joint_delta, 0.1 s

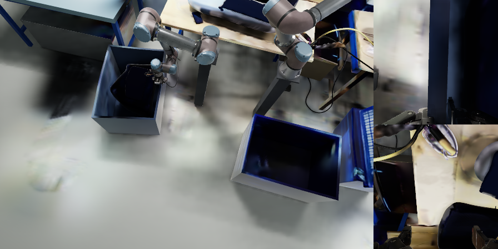R joints 44 -127 111 -94 -70 -41, 373 -369 1140, 47 0 -88, 2 100 1, 87. L joints 182 -16 127 -199 -95 83, -123 659 380, 10 -3 -99, -17 99 -4, 22. Camera -1162 218 2044, 39 7 -92, 24 -97 3

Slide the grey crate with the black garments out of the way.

R500500500500500500501 L504492487516500504479
